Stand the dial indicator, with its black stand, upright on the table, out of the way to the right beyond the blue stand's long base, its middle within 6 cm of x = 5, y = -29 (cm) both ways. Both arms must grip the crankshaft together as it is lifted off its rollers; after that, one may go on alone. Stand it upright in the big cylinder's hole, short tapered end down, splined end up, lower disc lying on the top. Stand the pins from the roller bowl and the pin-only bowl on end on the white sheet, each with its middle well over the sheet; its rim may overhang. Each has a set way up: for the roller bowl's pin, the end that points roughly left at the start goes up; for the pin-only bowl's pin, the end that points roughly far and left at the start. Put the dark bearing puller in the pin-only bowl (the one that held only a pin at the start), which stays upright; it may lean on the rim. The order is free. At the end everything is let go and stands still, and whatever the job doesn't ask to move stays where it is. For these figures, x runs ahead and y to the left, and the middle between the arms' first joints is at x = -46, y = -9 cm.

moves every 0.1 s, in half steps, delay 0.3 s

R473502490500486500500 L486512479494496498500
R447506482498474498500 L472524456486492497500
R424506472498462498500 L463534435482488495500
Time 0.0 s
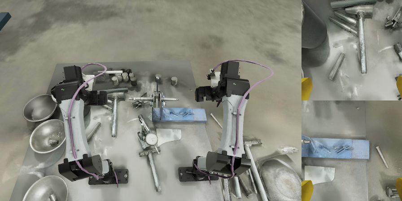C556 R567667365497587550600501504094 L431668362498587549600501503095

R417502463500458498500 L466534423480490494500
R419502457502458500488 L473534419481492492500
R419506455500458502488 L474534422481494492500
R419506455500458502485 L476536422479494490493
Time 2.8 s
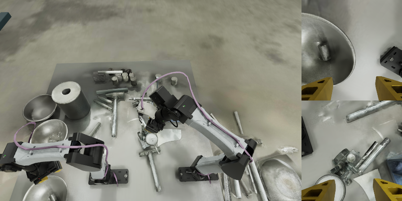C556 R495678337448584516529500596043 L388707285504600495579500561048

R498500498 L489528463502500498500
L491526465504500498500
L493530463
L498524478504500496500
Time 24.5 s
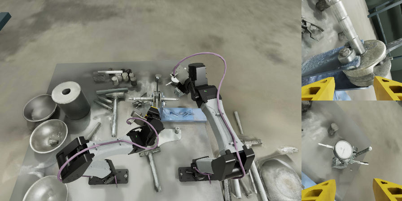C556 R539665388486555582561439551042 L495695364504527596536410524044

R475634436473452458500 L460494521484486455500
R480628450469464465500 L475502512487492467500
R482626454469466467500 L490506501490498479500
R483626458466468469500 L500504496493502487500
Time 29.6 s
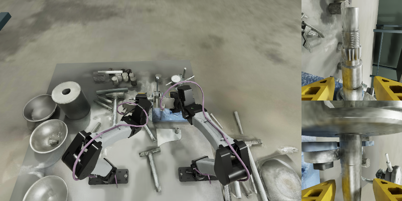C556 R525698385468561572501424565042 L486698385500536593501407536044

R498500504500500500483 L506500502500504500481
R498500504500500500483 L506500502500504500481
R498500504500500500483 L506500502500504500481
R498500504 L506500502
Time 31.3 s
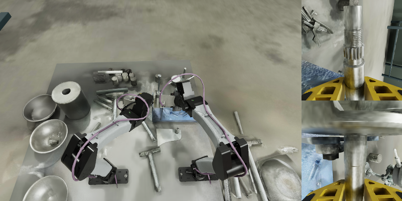C556 R526694381473574561501437577018 L487693383502550587505413550020

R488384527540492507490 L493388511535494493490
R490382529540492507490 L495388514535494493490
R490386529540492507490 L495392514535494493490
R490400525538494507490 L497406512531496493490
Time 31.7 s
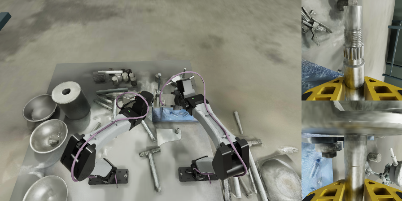C556 R526693381473575561502437578018 L487692383502551586505414550020

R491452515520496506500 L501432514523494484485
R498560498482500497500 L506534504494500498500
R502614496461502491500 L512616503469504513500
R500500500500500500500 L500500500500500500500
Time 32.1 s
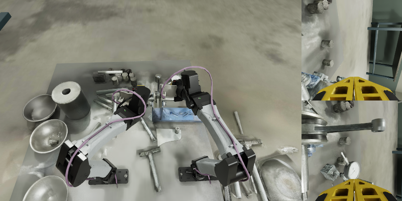C556 R525664385465547581504414551000 L485663385502523597495403523000

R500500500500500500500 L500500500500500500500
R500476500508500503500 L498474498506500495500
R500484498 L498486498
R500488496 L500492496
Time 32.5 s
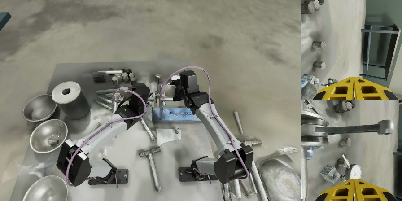C556 R524672387466554577501418558000 L486669386500526597497403526000

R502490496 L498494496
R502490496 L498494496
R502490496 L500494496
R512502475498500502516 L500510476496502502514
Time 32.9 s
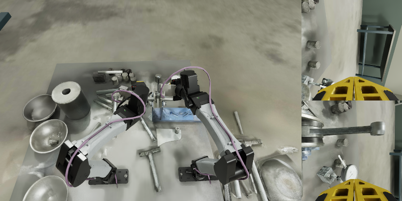C556 R524671388466553578501418557000 L486667386500524597496403524000

R522514456494502500516 L501526458492504503514
R529532438490502499528 L503544442490504503525
R534550433486502499517 L499564438486502505514
R533570439482502497517 L497582444483500507517
R529580446480502496509 L494586449481498506510
R519564463482500497500 L491568467486496505506
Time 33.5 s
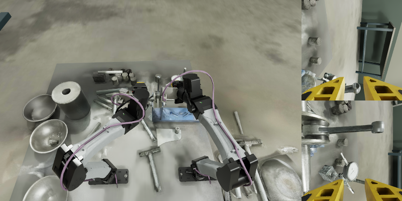C556 R527671380465552578502417556032 L487669379503525597497403525028

R514560471484500497506 L492562475488496505505
R512556477488500499506 L492560479492496503505
R512560475488502499500 L492564479492498503500
R509544483492502499500 L493548483494498501500
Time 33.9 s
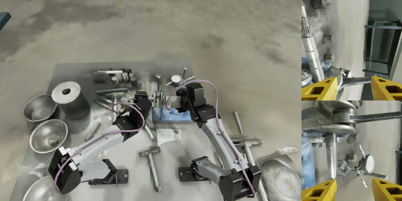C556 R530680375466557575502421561043 L488677373503530595500405530040

R507522493 L495536490
R504508498 L497530490496498498500
R504506498 L495534490
R504508496 L495534490
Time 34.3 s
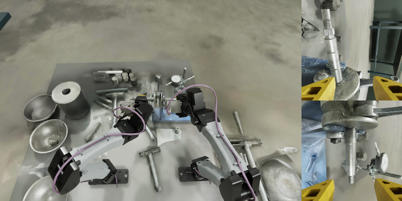C556 R531687372467560572501424564046 L487684371503533594502406533042

R504508496 L495534490
R502508496 L497532490
R502508498 L495532490
R500506498 L495526492496498500500
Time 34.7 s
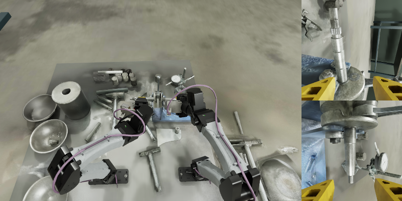C556 R531686372467560573501423564046 L487687370503534594502406534042

R500502500 L495522494
L494516496
L494516496
L494516496
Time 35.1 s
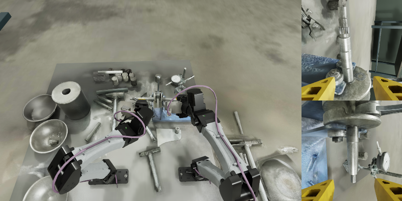C556 R531687371467561572501424565046 L487689369503535594502406535042

L494516496
L494516496
L496514496
L496508496
L498506498
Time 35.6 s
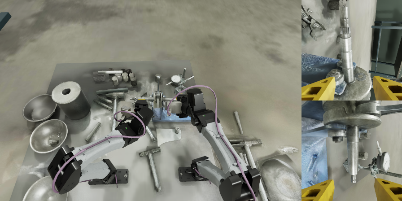C556 R531687371467561572501424565046 L487690369503535594501406535042

L498504498
hold
hold
hold
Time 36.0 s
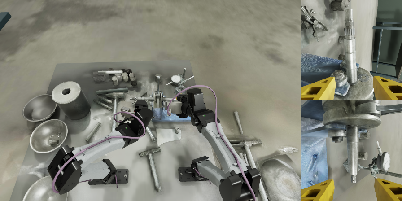C556 R531687371467561572502424565046 L487691369502536593501407536042

hold
R494512524502500498500 L508506525502500498500
R488522547 L516514547504502498500
R488522545 L518514548
R488524543 L518514550
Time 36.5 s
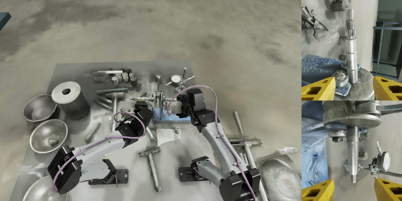C556 R531688372467561572502424565046 L487691369502536593502407536042

R489518535506500499500 L516504545504506498500
R489524535 L514506547504506498500
R492530529 L515504541502506498500
R494528524 L517498538504506496500
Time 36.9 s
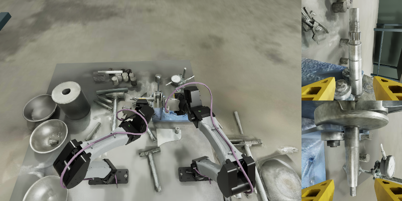C556 R529691378467561572501424565046 L487695375500536593501407536042

R494522520 L517490536504506496500
R495520518 L517488534504506496500
R493522513 L517486534504506496500
R493524511498500498500 L515486531504506496500
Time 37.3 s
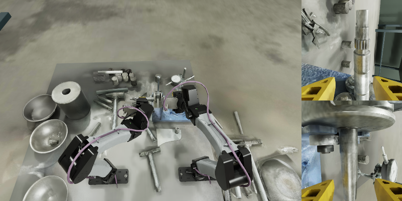C556 R528695383467561572502424565046 L487699379499537593502407537042

R493524511 L515490533504506496500
R495522510 L514488529504504496500
R498516506 L516486523504506496500
R498510502 L516482519506506497500
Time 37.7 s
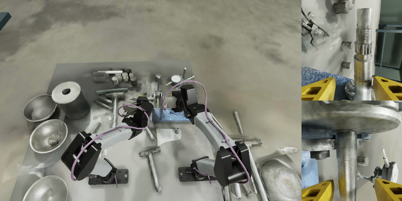C556 R527697385467561572501424565046 L487700382499538593502407538042

R498508500 L515482517506506497500
R498510498 L513482517504504496500
R498510498 L513486517504504498500
R500512498 L511488513
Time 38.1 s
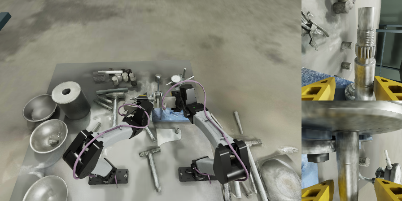C556 R527697386467561572501424565046 L487700383499537593502407537042

R502510498498500498460 L507492509502504498460
R502506500498500498460 L504496502500502498460
R500502500500500498476 L502498502500500500481
R502498502502500498483 L500498500500500500481
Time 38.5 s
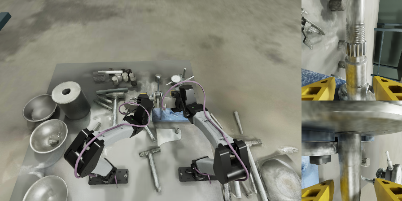C556 R527699385467561572501424565025 L489698385501536593501407536019

R500498502502500498483 L502500500500500500481
R500498502502500500483
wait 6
R498488504 L498488502
R496478504 L498478502
R494458505 L496460504
R491440507 L494440505
R491414507 L494416503
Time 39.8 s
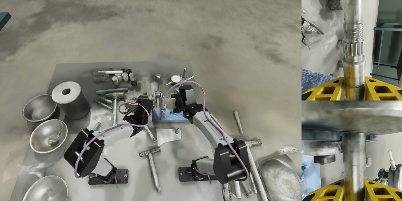C556 R527699385467562571501425566018 L489698385501536593502407536020

R493390509508498499490 L492394503508500497490
R493366511514496501490 L492370503514498497490
R491342513522494504490 L492346505520498496490
R491348517530494506490 L491352507526496496490
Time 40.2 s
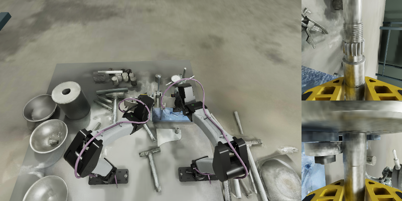C556 R527699384471569566502431573018 L489698385502545589503411545020

R490358521536494507490 L491366509531496494490
R490376521536494507490 L491384509533496493490
R490384521536494507490 L491392509533496493490
R490382523538494507490 L491390509535494493490
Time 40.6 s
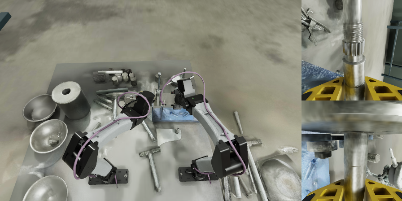C556 R527694383472574562501436577018 L489692385502549587505413549020

R490382525538492507490 L491390511535494493490
R490386525538494507490 L491392511533494493490
R492398521533494509490 L491404511531494494490
R493422517528494506490 L497430510525496494490
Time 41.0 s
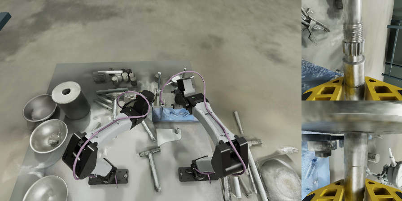C556 R527692383472573562500436576018 L488691385502549587505413549020

R493450513520496506490 L499458508517496493490
R495478514510498505490 L503486508509498493490
R497494510504500504490 L505502506500498494490
R497496508 L505506506500500494490
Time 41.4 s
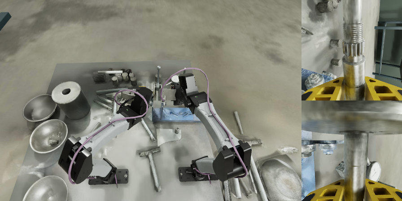C556 R526680385469564570499426568018 L487679385501537593505407537020

R497498508 L506506504499500494490
R498498506 L506506504499500494490
R498498506 L506508504499500494490
R498498506 L506508504499500494490
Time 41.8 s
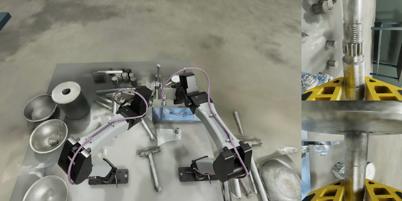C556 R525680385468564570499425567018 L487678385501536593505407536020

R498500506 L506508504499500494490
R496500504 L504508502
R496500504 L502508502
R494500501 L502506500
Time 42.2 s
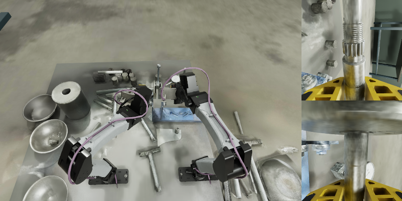C556 R526680386468563571498425566018 L488678386501536593504407536020

R494498501 L502506500
R496498502 L502504500
R498496502
R498496502
